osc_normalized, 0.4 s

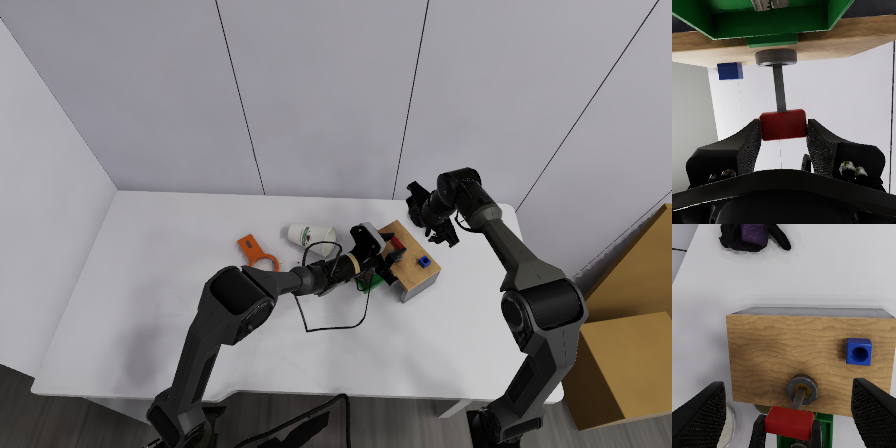R 409 -195 205, 26 6 -96, -82 -52 -25, 71. L 387 -134 153, 53 -81 -24, 85 53 7, 40. Camera -116 30 977, 56 -2 -83, -2 -100 1

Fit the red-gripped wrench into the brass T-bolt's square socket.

[0.000, 0.000, 0.000, 0.000, 0.000, 0.000, -0.40, 0.011, -0.015, -0.040, 0.000, 0.000, 0.000, 1.00]
